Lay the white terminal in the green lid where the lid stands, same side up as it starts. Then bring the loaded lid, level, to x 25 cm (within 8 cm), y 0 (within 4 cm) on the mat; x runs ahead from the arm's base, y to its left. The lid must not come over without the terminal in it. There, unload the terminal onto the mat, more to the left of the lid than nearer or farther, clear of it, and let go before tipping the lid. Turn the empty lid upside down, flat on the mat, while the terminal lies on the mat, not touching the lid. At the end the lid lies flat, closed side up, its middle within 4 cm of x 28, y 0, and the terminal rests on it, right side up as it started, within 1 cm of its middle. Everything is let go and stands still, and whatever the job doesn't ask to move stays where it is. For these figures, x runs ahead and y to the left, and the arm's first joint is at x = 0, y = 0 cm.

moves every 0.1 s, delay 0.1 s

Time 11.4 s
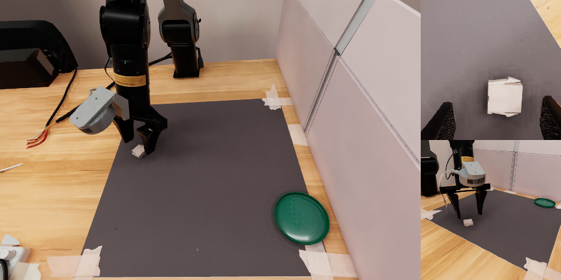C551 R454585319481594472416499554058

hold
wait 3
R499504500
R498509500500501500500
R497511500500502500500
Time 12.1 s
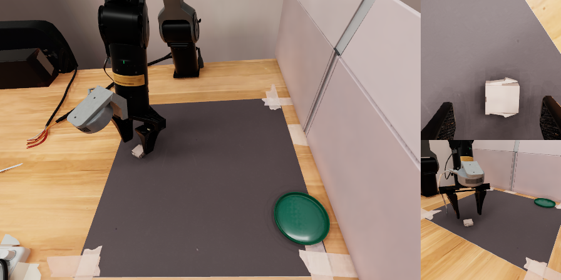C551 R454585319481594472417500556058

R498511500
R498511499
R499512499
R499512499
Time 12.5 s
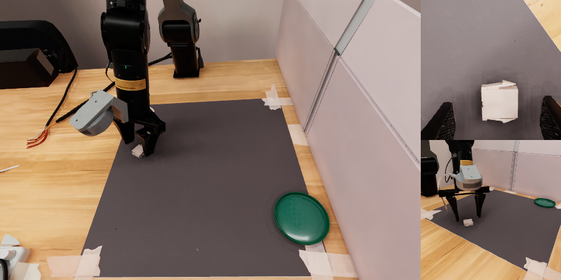C551 R453588319481594473418500558058

R499512499
R499509499
R499507499
R499504499
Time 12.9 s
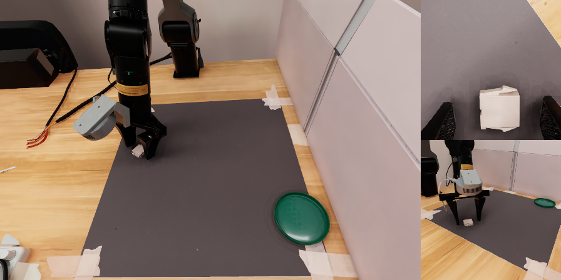C551 R453590319481594473419500558058

R500504499
R500504500
R500504500
R500503500500499501460
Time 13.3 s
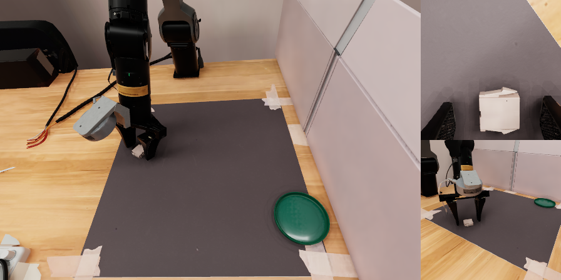C551 R453591319480594472418500558058

R500501500500499501460
R500501500500500500468
R501500500500500500487
R501500500500500500488
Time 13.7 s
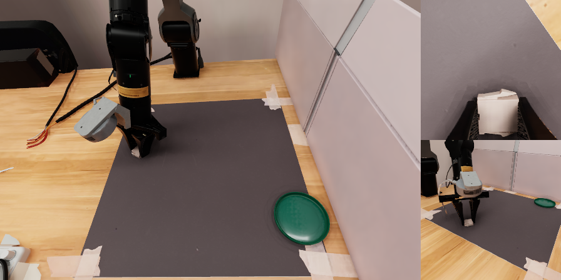C551 R453591319480594472418499557026

R501500499500500500488
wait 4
R501489499
R503478498
R515472493500495500490
R527469486499491499490
R536478482499486499490
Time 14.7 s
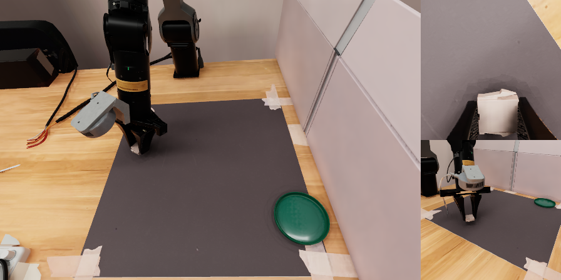C551 R455587318480594473417498555026

R540486480499484499490
R536491483500485500490
R536495483500485500490
R537497482501485500490
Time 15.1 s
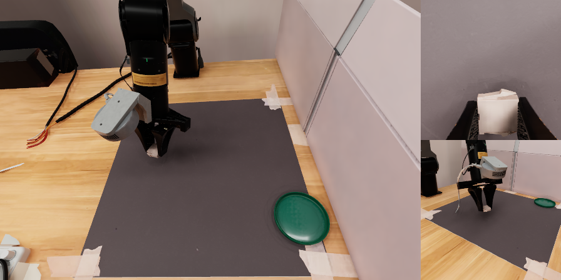C551 R467582312486594469408499540026

R536497483500485499490
R538497482500485499490
R539497482500484499490
R537497483500485499490
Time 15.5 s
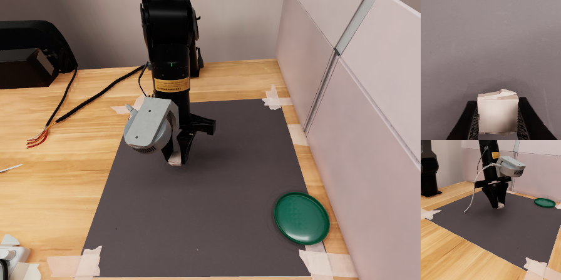C551 R479582306491594467403499523026

R538497482500484500490
R539497482500484500490
R537497483501485500490
R538496483501485499490
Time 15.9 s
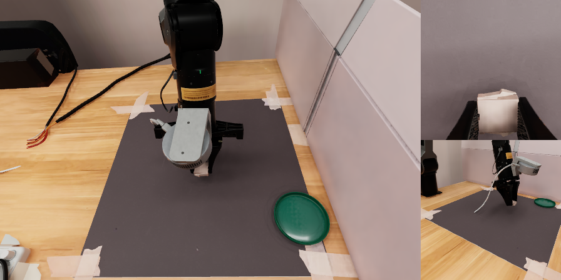C551 R491583299497594466400499505026

R539496482501484499490
R538496483500484499490
R539497483500484499490
R540497483500484499490
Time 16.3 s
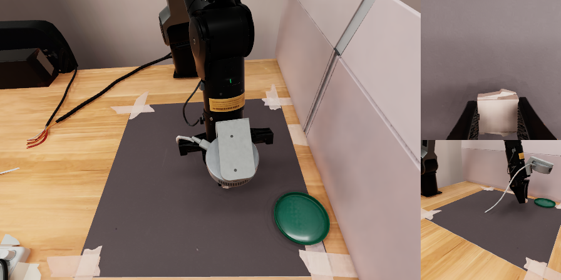C551 R503583293503594467401499488026

R538496484500485499490
R535496485500485499490
R530497487501487499490
R526498489501489499490
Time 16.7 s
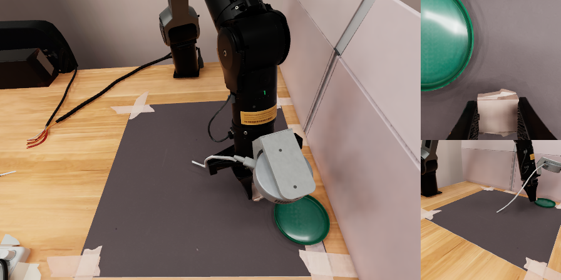C551 R514583288509594468404499471026

R522497492500491499490
R518497494500493499490
R515497495500494499490
R513497495500495499490
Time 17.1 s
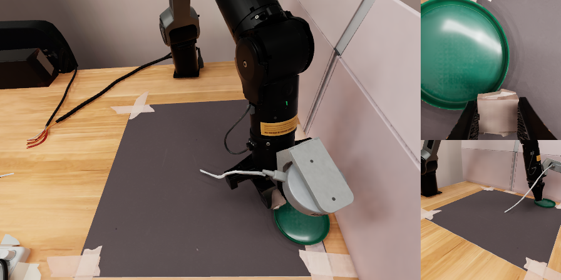C551 R521584285512595470408499462026

R512497496500496499490
R512497496500496499490
R511496497500496499490
R511496497500496499490
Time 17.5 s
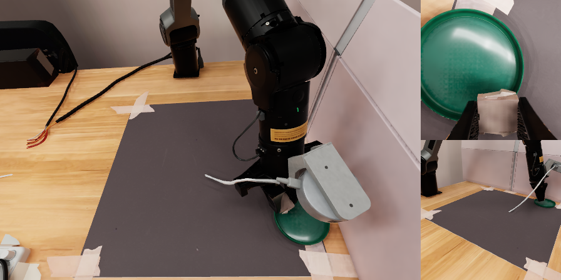C551 R524585283513595470409499458026

R508496498500497499490
R506495499
R504495500
R503494500
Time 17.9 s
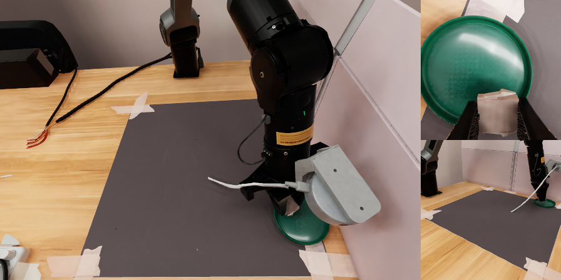C551 R525585283513595471410499455026

R503494500
R503494500
R503495499
R502496499
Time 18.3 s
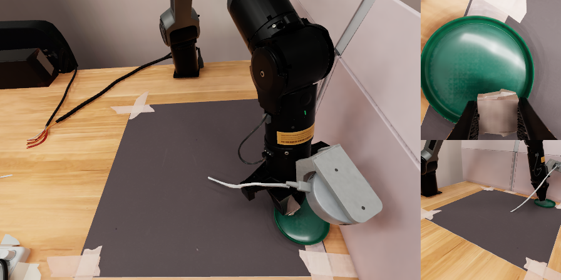C551 R525585283514595471411499455026

R501497500
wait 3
R501501499
R503504498
R504505497
R505507496
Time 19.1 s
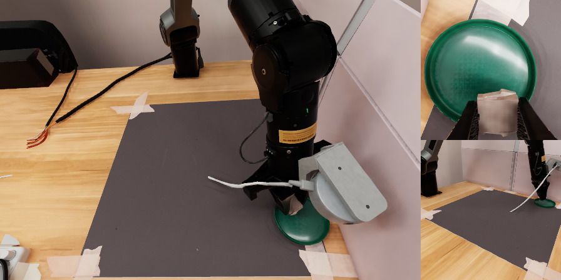C551 R526584282515595471411500455026

R505509495
R504509496
R504510495
R505510495
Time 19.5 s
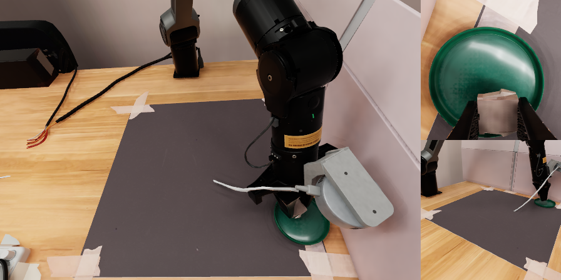C551 R528586282515595471411500454026

R505509495
R503509496
R501509497
R500508497
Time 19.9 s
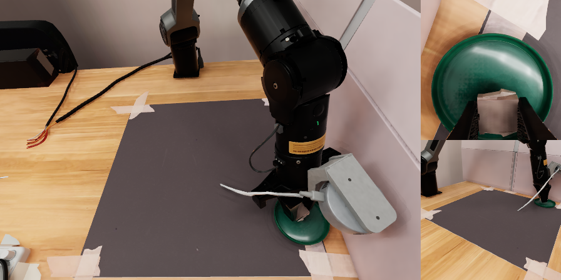C551 R529588281515595472411500454026

R500508497
R500509498
R499510498
R499511499
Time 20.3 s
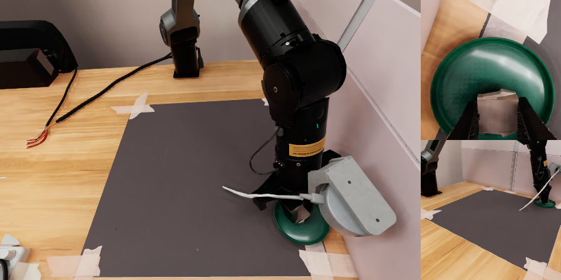C551 R529588281515594471411500454026

R499511500
R499512500
R499512500
R499512500
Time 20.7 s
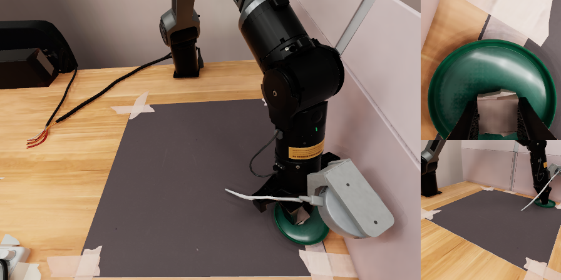C551 R530590280515594471411500454026

R499512500
R498511501
R498511501
R498511502
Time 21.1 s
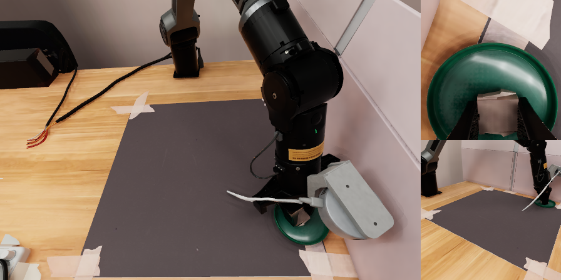C551 R530590280516594470411500454025

R500500500500500500490
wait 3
R499501500500500500518
R499502500500500500518
R499502500500500500512
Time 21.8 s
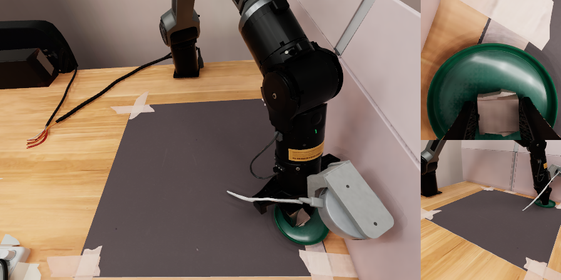C551 R530590280516594470411500454035

hold
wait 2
R500497500497498499500
R500493500494496498500
R500488502490493495500
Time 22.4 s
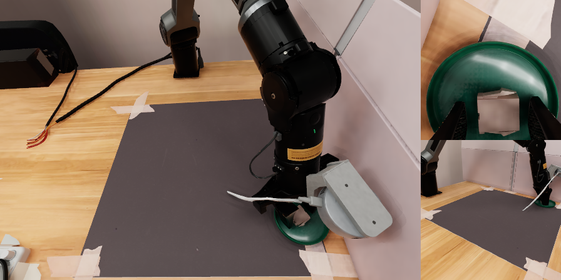C551 R530590280516594469412500453042

R501484503487491492500
R500484502488491492540
R499485501489493493540
R499490499493496496540
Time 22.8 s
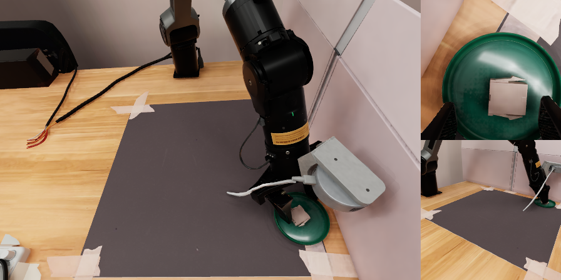C551 R530587282526588461417501444066

R499493498496499498524
R499495497498500499512
R498496497
R498497498
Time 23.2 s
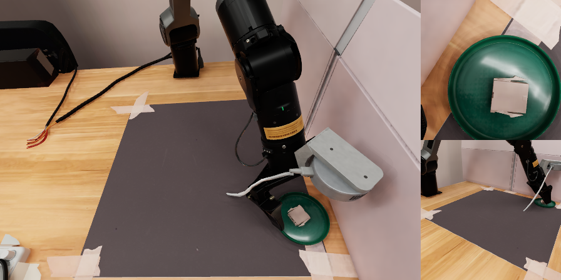C551 R531586283530586459419500442099

R498497498
R498498498
R499498498
hold
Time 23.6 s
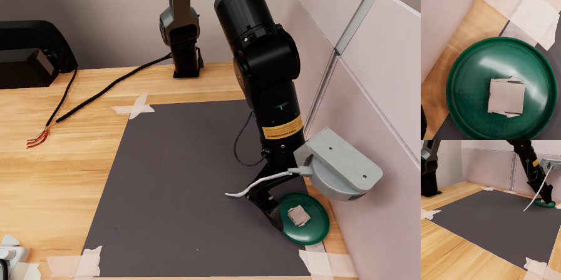C551 R530585282530586458418500442099

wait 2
R502505497
R503509494
R503512492
R503513492
R502512493
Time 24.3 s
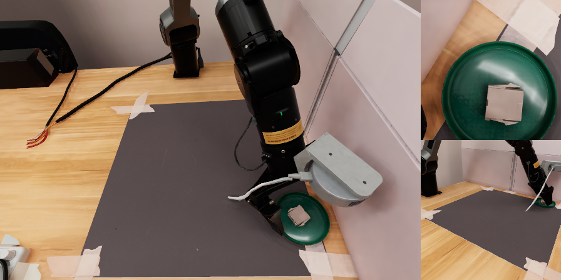C551 R531587281530586458418500442099

R502511495
R502511495
R502511496
R502509496
